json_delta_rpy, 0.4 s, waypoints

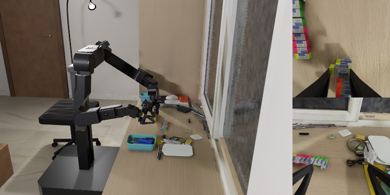R 446 -236 105, 94 -1 -34, 0 -100 3, 99. L 439 -33 55, 7 -19 -98, -98 16 -10, 33. Camera 545 -1772 813, -9 94 -34, 100 9 0

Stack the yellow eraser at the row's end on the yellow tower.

{"left": {"position": {"x": -6.1, "y": 6.4, "z": -8.7}, "rotation": {"roll": -0.3, "pitch": -0.2, "yaw": 0.5}, "grip": 0.23}}
